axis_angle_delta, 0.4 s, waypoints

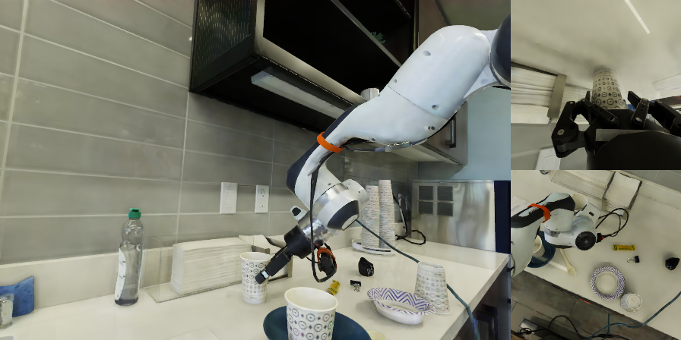R 731 54 66, 58 40 -71, -56 83 1, 83. Camera 232 527 295, 76 -65 8, -65 -75 6

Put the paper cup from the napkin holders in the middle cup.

position: 1.1 0.3 0.0; rotation: -0.54 -0.78 0.31 0.9; gripper: 8.3
